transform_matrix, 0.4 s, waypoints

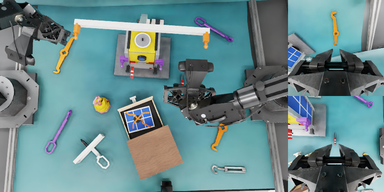R 18 -144 70, 53 -4 -85, -6 -100 1, 25. L 197 283 106, 20 -9 -98, 42 91 0, 25. Camera -150 0 778, 20 -1 -98, -2 -100 0
right matrix: 0.848 -0.062 0.526 0.018 -0.050 -0.998 -0.037 -0.144 0.527 0.006 -0.850 0.070; gripper: 0.025
left matrix: -0.885 0.421 0.200 0.197 0.410 0.907 -0.094 0.283 -0.221 -0.001 -0.975 0.106; gripper: 0.025

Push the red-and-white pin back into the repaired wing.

right matrix: 0.853 -0.058 0.518 0.028 -0.053 -0.998 -0.025 -0.145 0.519 -0.006 -0.855 0.037; gripper: 0.026
left matrix: -0.884 0.422 0.200 0.197 0.411 0.907 -0.094 0.283 -0.221 -0.001 -0.975 0.106; gripper: 0.026
